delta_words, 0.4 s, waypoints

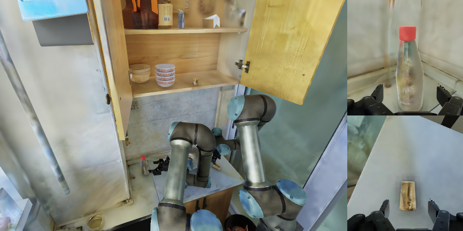R 345 972 1000, 14 99 10, -68 17 -71, 66. L -170 965 929, -92 31 25, 27 0 96, 87. Camera 1055, 0 49 87, 100 0 0

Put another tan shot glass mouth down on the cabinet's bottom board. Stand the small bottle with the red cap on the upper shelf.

R right 9 down 59 away 4 tipright 1 close 1 L left 55 down 40 away 18 tipaway 0 close 1
